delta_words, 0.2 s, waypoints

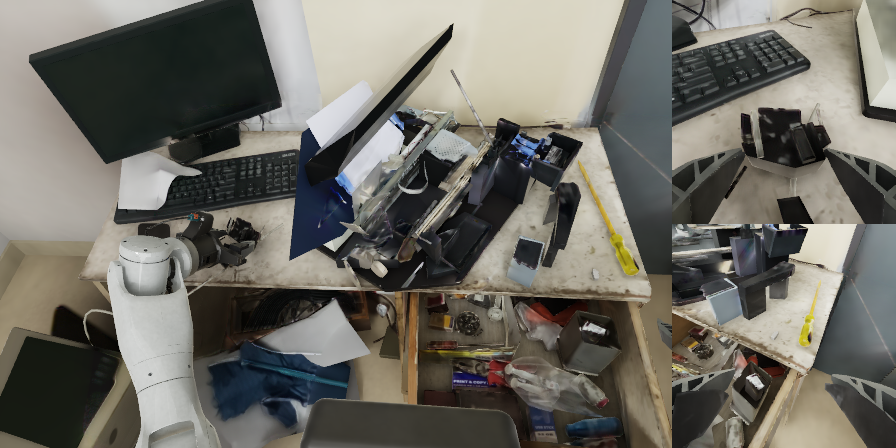R 431 742 318, -23 58 78, 95 -4 30, 79. L -324 814 581, 34 66 67, 89 0 -45, 67. Camera 863, -11 80 59, 99 14 0

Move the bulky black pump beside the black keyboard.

L left 31 down 5 away 19 tipaway 1 ccw 1 tipright 1 close 26
